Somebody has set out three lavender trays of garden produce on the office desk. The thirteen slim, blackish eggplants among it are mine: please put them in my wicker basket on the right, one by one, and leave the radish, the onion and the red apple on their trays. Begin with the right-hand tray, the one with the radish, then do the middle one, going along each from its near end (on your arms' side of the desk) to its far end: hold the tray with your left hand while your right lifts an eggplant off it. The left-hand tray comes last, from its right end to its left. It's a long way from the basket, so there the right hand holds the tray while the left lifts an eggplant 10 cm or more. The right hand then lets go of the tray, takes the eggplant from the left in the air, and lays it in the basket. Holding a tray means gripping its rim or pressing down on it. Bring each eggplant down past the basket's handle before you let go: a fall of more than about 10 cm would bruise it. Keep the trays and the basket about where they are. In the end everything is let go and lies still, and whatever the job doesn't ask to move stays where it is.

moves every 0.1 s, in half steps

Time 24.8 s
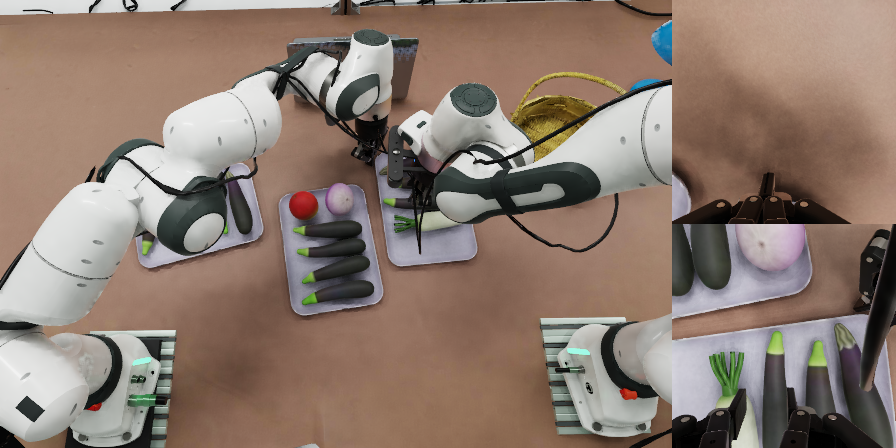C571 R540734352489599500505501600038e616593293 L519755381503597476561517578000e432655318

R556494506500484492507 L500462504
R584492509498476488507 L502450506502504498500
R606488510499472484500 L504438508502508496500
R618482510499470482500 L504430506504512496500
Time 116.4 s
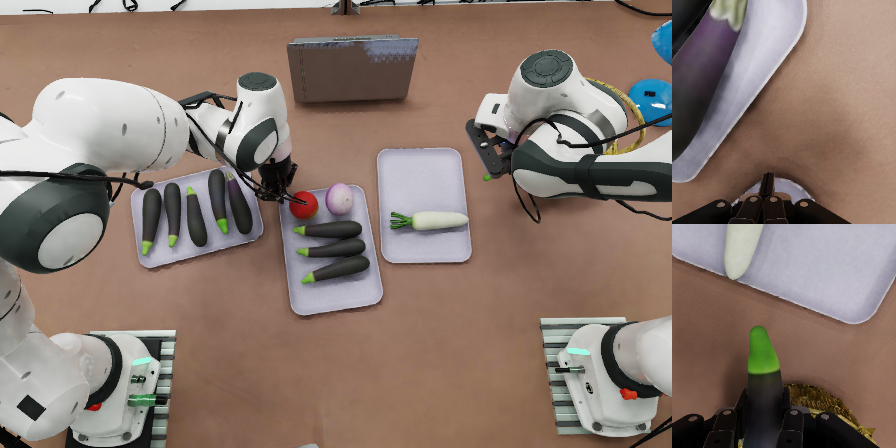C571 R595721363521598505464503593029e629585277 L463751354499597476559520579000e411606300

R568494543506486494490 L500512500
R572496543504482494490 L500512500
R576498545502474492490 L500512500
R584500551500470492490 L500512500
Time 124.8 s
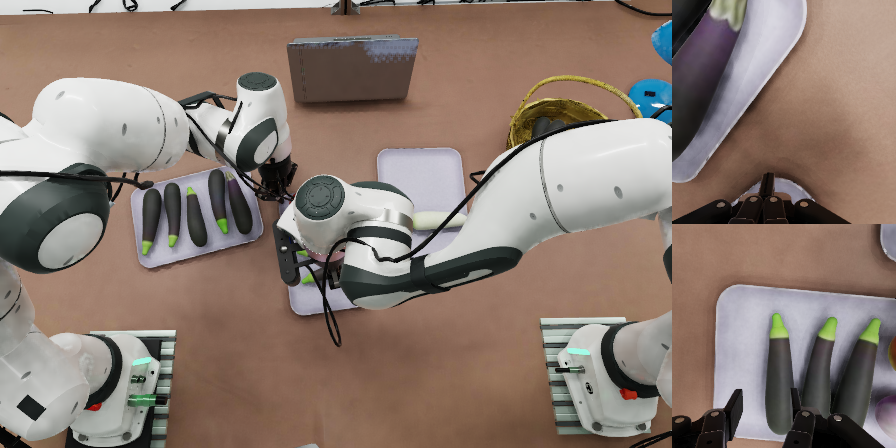C571 R493731308502600497477504597044e594604293 L463751354499597476559520579000e411606300

R470518505508504498500 L500512500
R476518507508504498500 L500512500
R480518509508502496500 L500512500
R484518511508502496500 L500512500
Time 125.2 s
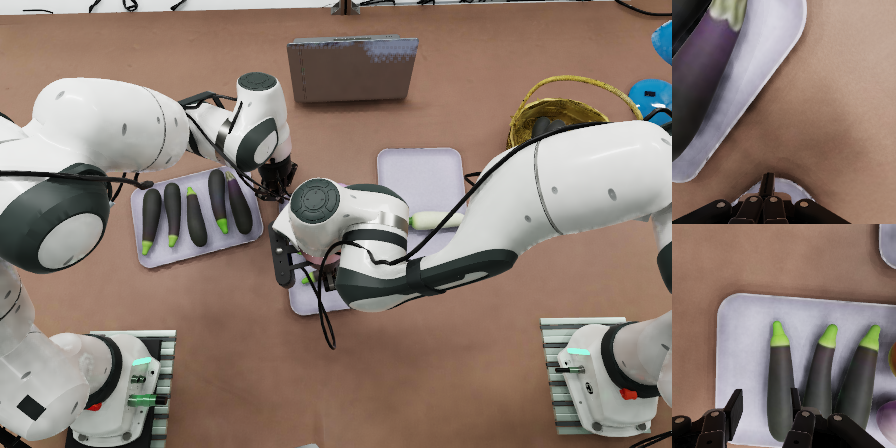C571 R491731307501600497478503598044e593605293 L463751354499597476559520579000e411606300

R487518514508502496500 L500512500
R487518514508502496500 L500512500
R489516514506502496500 L500512500
R490516508 L500512500
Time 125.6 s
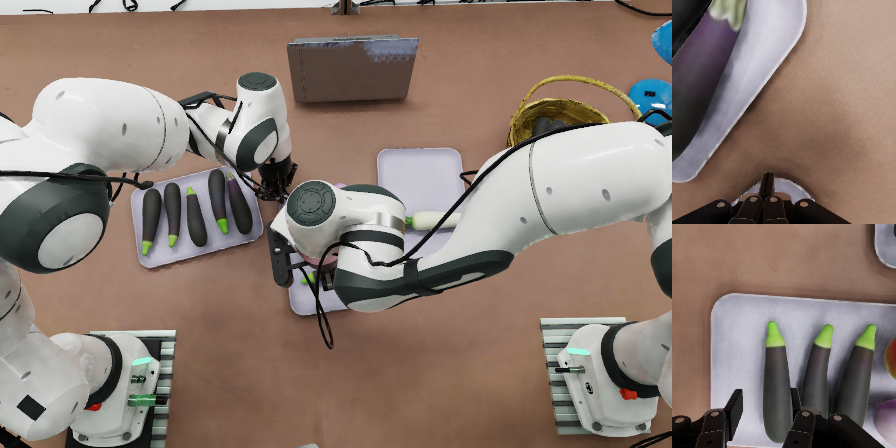C571 R491732308503600499479502598044e592606293 L463751354499597476559520579000e411606300

R492512506 L500512500
R494506504 L500512500
L500512500
R500496500 L500512500
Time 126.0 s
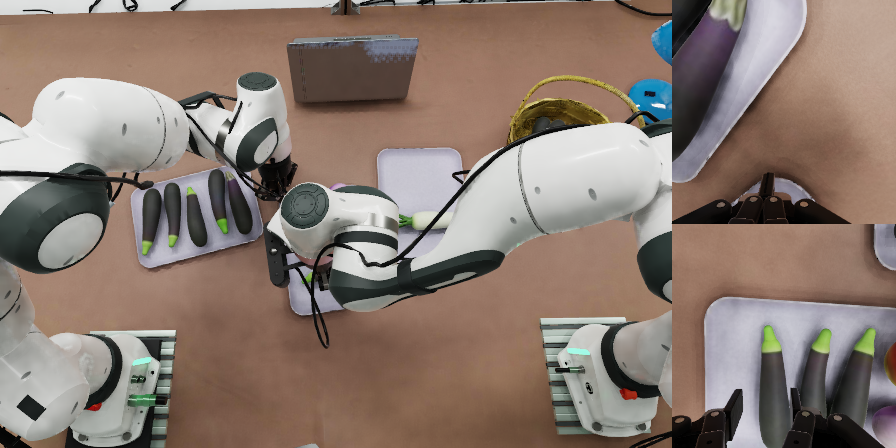C571 R489734309503600500480501598044e590607294 L463751354499597476559520579000e411606300

R502494500 L500512500
R504496498 L500512500
R504496498 L500512500
R504496498 L500512500
R504496498 L500512500
R504496498 L500512500
R504496498 L500512500
R504496498 L500512500
R500512500502494502500 L500512500
R494530502500490502500 L500512500
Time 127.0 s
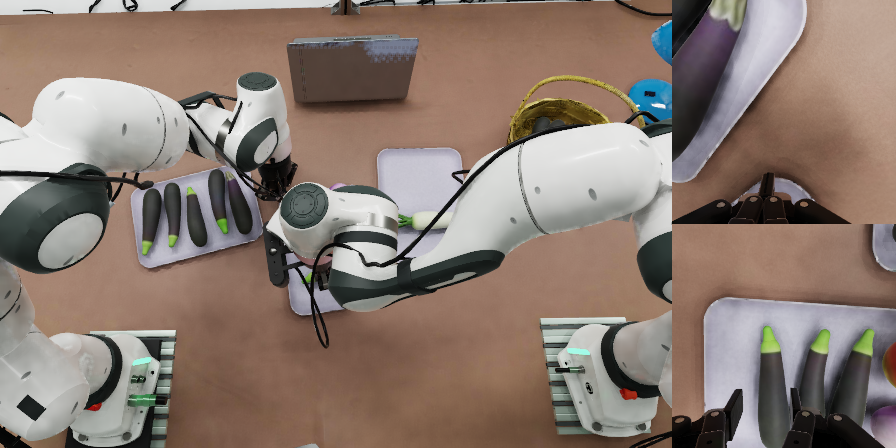C571 R489734309503600500479501598043e590608294 L463751354499597476559520579000e411606300

R494560500500492502500 L500512500
R494588500500492502500 L500512500
R492582500498494504500 L500512500
R494588498 L500512500
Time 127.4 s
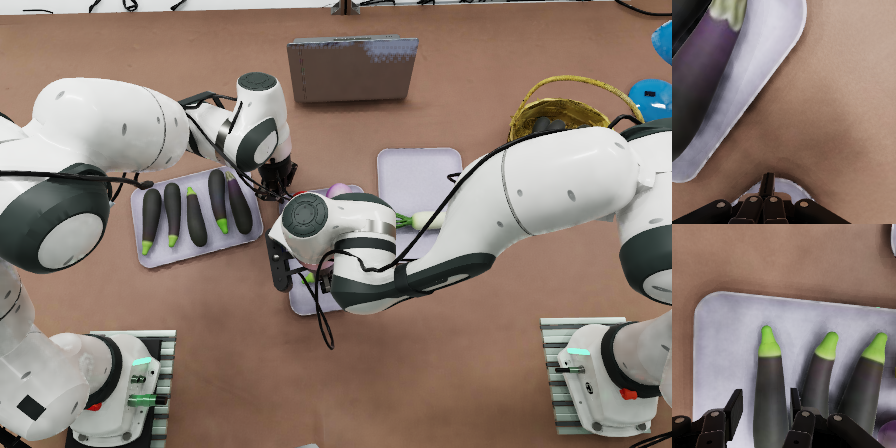C571 R490742309504600501476500597043e587611295 L463751354499597476559520579000e411606300

R494584500 L500512500
R496574500 L500512500
R496564500 L500512500
R496546498 L500512500
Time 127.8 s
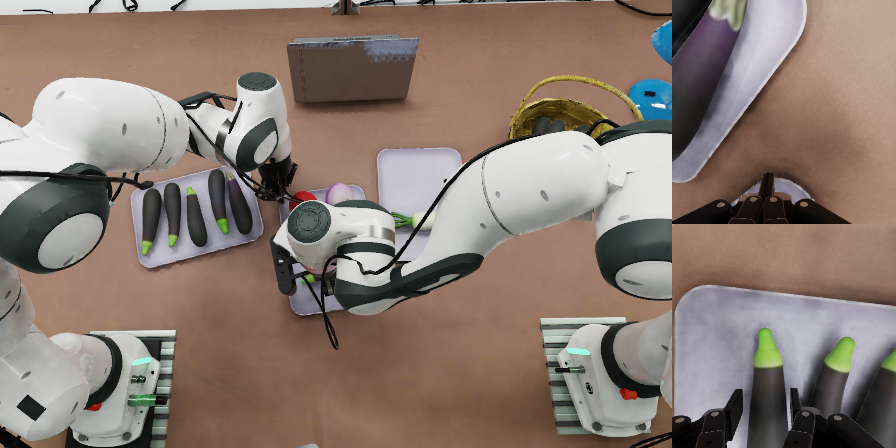C571 R491751309504600500475501597043e585615297 L463751354499597476559520579000e411606300

R494532500 L500512500
R494518500500502504460 L500512500
R492512500500502504460 L500512500
R492512500500500504460 L500512500
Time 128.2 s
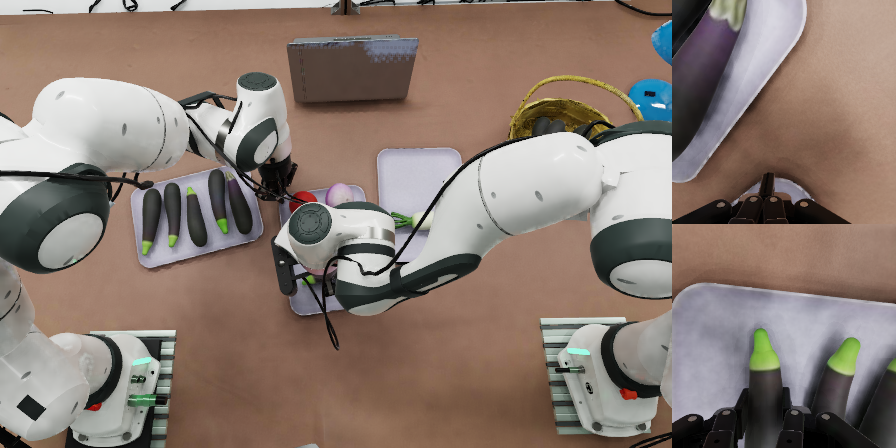C571 R491752309504600500475501597030e584616298 L463751354499597476559520579000e411606300

R492510500500500504470 L500512500
R492510500500500504471 L500512500
R492510500500500504471 L500512500
R496510500500500504471 L500512500
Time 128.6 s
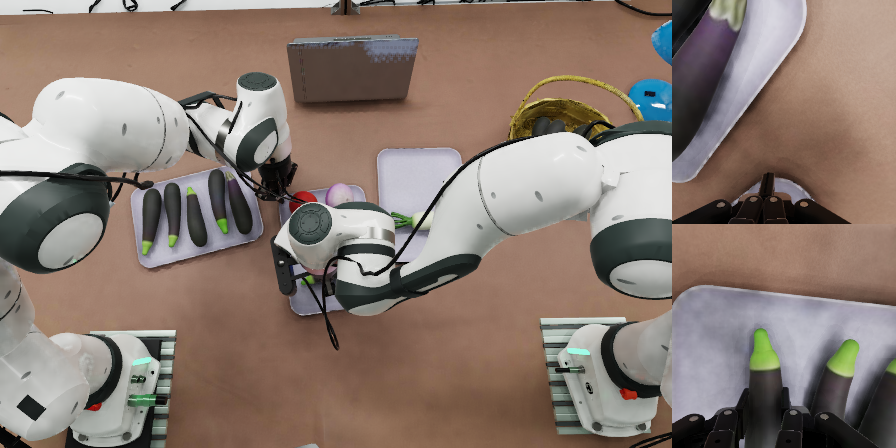C571 R490752309503600500475501597029e584616298 L463751354499597476559520579000e411606300

R500510500 L500512500
R502490500 L500512500
R502472502 L500512500
R510436508 L500512500
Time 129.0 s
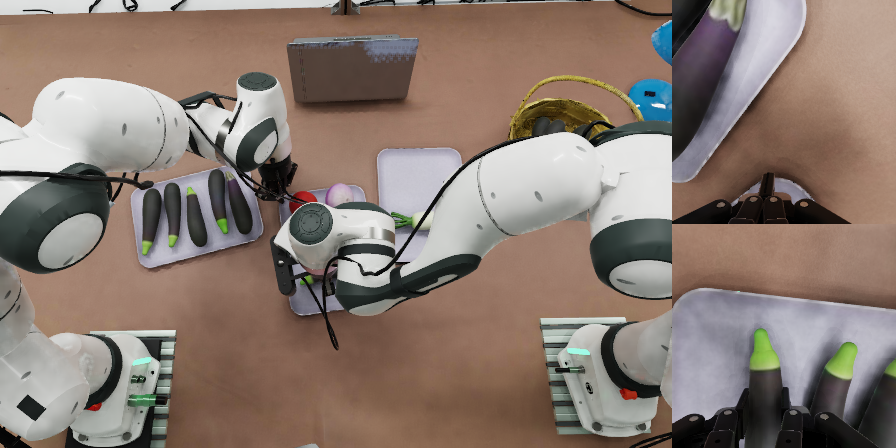C571 R490752309502600500475500597029e585615298 L463751354499597476559520579000e411606300

R517402515 L500512500
R539376524 L500512500
R565366528 L500512500
R593372528494500496490 L500512500
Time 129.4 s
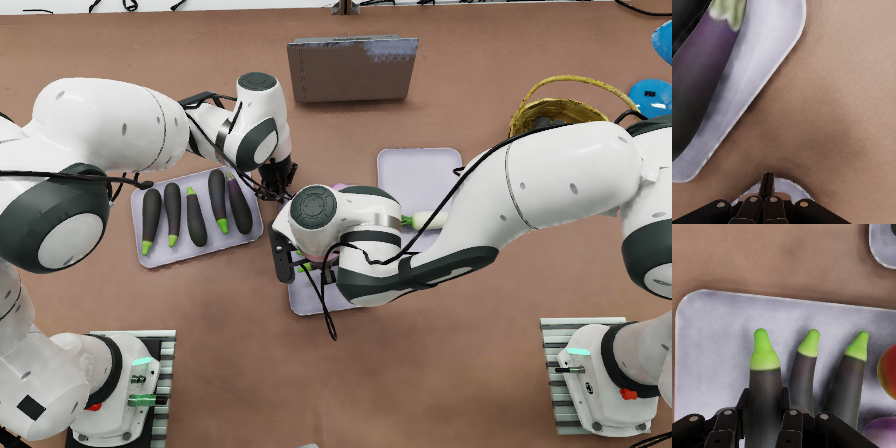C571 R491738314500600503476498597029e590609296 L463751354499597476559520579000e411606300

R611382524494498496490 L500512500
R594418510494498496490 L500512500
R570448495494498496490 L500512500
R545472482494498496490 L500512500
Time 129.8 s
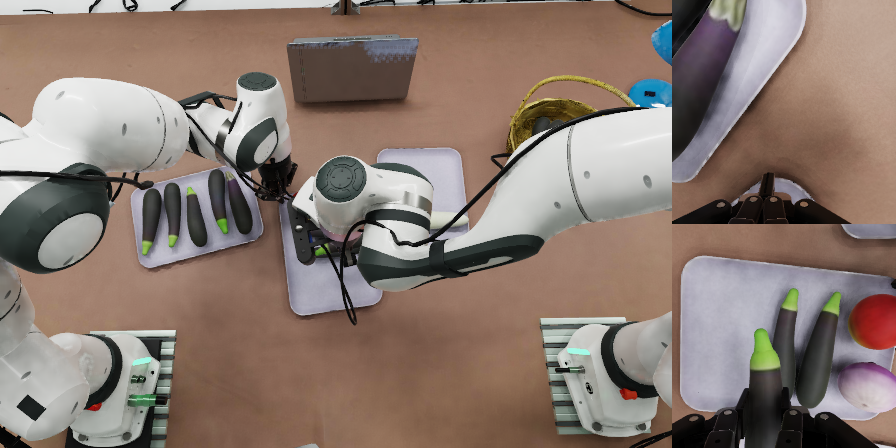C571 R500727319501600504477496597029e600600292 L463751354499597476559520579000e411606300

R529486477492498496490 L500512500
R521488479490498498490 L500512500
R517486483492498498490 L500512500
R516484489494498498490 L500512500
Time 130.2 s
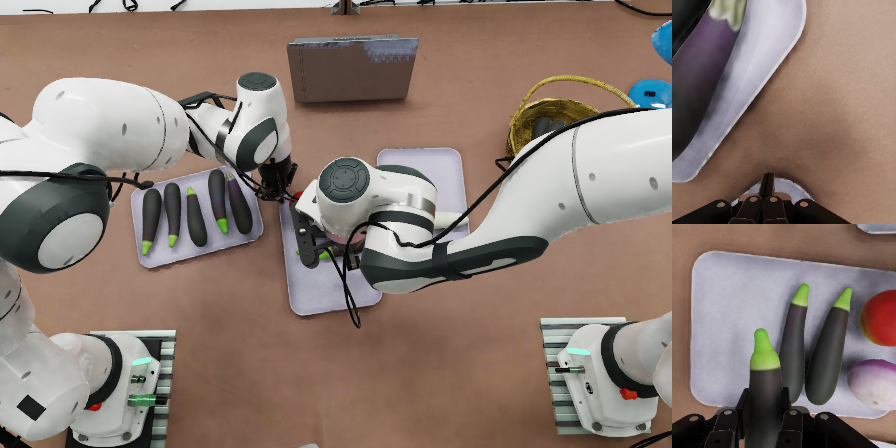C571 R502727317502600501476499597029e601599292 L463751354499597476559520579000e411606300

R512486494 L500512500
R510488496 L500512500
R504494498 L500512500
L500512500
